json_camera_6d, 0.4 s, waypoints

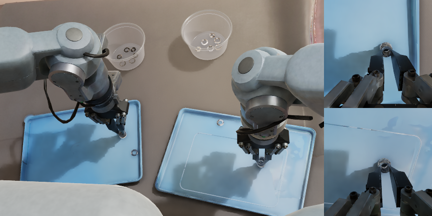R 202 105 875, 18 50 85, 98 0 -21, 13. L -94 51 971, 18 50 85, 98 0 -21, 12. Camera 860, -18 -50 -85
{"right": {"position": [0.202, 0.105, 0.875], "rotation": [0.104, -0.868, 0.486, 0.978, 0.001, -0.208], "gripper": 0.013}, "left": {"position": [-0.094, 0.051, 0.971], "rotation": [0.104, -0.869, 0.485, 0.978, 0.001, -0.207], "gripper": 0.012}}

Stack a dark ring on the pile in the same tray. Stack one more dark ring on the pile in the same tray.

{"right": {"position": [0.202, 0.105, 0.875], "rotation": [0.104, -0.868, 0.486, 0.978, 0.002, -0.207], "gripper": 0.029}, "left": {"position": [-0.094, 0.051, 0.971], "rotation": [0.104, -0.868, 0.485, 0.978, 0.002, -0.207], "gripper": 0.029}}
